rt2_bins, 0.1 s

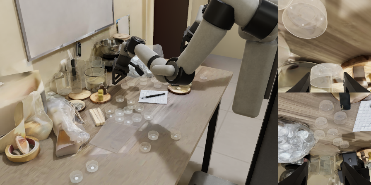R 312 -171 184, 48 15 -86, -30 96 0, 38. L 565 24 49, 35 24 -91, -57 82 0, 36. Camera -43 956 611, 40 -77 -49, -89 -46 0

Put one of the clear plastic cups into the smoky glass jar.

0 128 128 128 128 128 128 143 131 130 146 125 123 135 173
